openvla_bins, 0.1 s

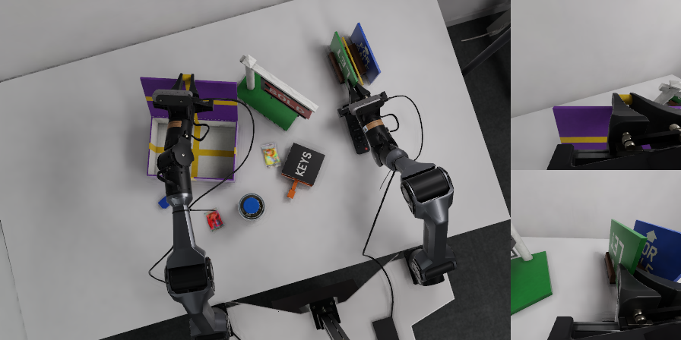R 268 -243 1435, -36 -89 29, 93 -36 3, 6. L -165 -218 1240, 5 -89 45, 100 5 -1, 20. Camera 1470, -1 -10 -99

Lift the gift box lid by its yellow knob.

128 128 128 128 128 128 0 128 126 129 129 127 128 37
